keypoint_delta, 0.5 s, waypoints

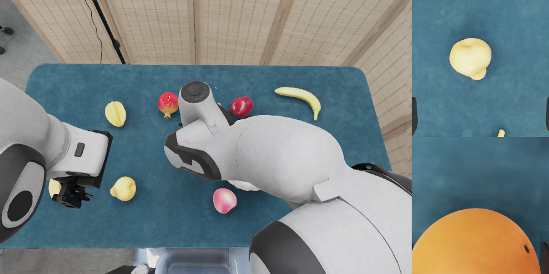R -14 815 305, 0 100 0, 29 0 -96, 82. L -235 524 112, 0 100 -2, -10 -2 -99, 85. Camera 840, 2 93 36, 100 -2 0

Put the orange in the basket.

R499496500499500503502500495
